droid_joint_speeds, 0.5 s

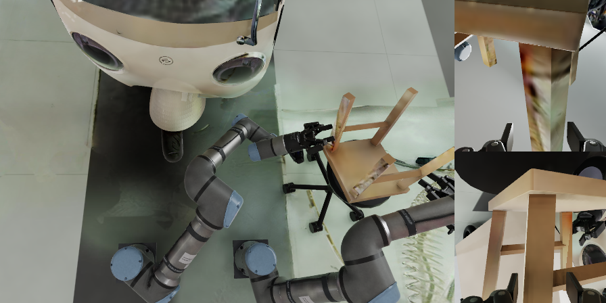R joints -165 -124 -35 -160 150 -311, 239 -775 645, 75 58 -33, -54 82 20, 52. L joints -130 -148 -57 69 54 127, 427 -492 589, 6 -83 56, 93 -15 -33, 58. Camera 7 6 1596, 32 -11 -94, -3 -99 10

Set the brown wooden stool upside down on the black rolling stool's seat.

[-0.05, -0.11, -0.03, -0.01, 0.03, -0.30, 0.52, -0.01, -0.17, 0.34, -0.14, -0.16, 0.21, 0.46]
